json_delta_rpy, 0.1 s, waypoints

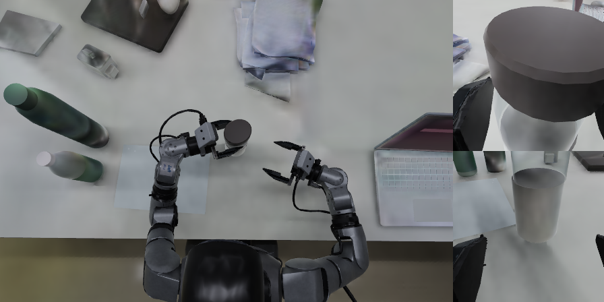R 284 -113 131, 38 91 -18, 92 -39 -2, 79. L 331 -7 180, 30 -94 -18, -95 -31 2, 66. Camera 146 7 850, 21 1 -98, 2 -100 -1

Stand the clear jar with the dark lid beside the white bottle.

{"right": {"position": {"x": -0.9, "y": -1.0, "z": 0.0}, "rotation": {"roll": -0.1, "pitch": 0.0, "yaw": -0.2}, "grip": 1.00}, "left": {"position": {"x": -0.6, "y": 30.0, "z": 0.0}, "rotation": {"roll": 0.1, "pitch": -0.1, "yaw": 0.0}, "grip": 0.32}}
